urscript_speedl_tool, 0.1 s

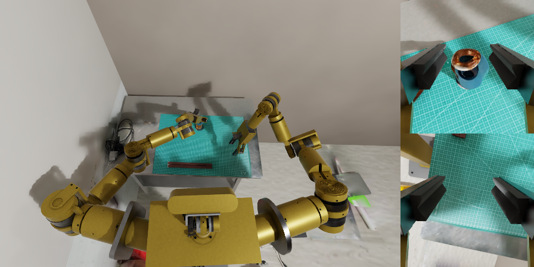R 192 1099 547, -25 97 -5, -17 0 99, 61. L 3 1142 800, 24 78 58, 93 0 -38, 56. Camera 1252, 0 86 51, 100 0 0

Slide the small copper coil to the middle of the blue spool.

speedl(in_tool([0.000, 0.000, 0.000, 0.00, 0.00, 0.00]), a=5) # right
rq_move(80) # right
speedl(in_tool([-0.019, 0.003, 0.014, 0.00, 0.00, 0.00]), a=5) # left
rq_move(91) # left
